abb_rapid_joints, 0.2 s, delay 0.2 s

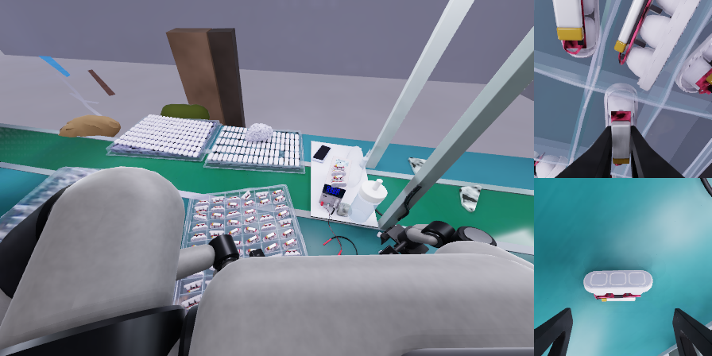R joints 41 54 35 -120 -44 -37 -77, 306 -391 66, 2 -2 -100, 87 50 1, 71. L joints -9 59 -65 -124 16 67 -2, 236 165 29, -1 0 -100, -90 -44 1, 13. Torso joints 706. Base. Camera 60 62 705, 69 -1 -72, -2 -100 0
T_ROB_R: MoveAbsJ [41.1,54.0,34.8,-120.3,-44.3,-36.6,-77.3], vmax, fine, tool0;
T_ROB_R: g_MoveTo 71.2;
T_ROB_L: MoveAbsJ [-8.9,58.7,-65.2,-123.7,15.7,66.7,-1.6], vmax, fine, tool0;
T_ROB_L: g_MoveTo 12.7;
Set_torso [705.9];
Set_base [0.0,0.0,0.0];

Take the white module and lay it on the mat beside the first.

T_ROB_R: MoveAbsJ [41.8,51.6,38.1,-118.6,-30.6,-42.0,-74.6], vmax, fine, tool0;
T_ROB_R: g_MoveTo 78.3;
T_ROB_L: MoveAbsJ [-9.9,60.9,-64.9,-129.7,19.5,68.7,-1.1], vmax, fine, tool0;
T_ROB_L: g_MoveTo 0.0;
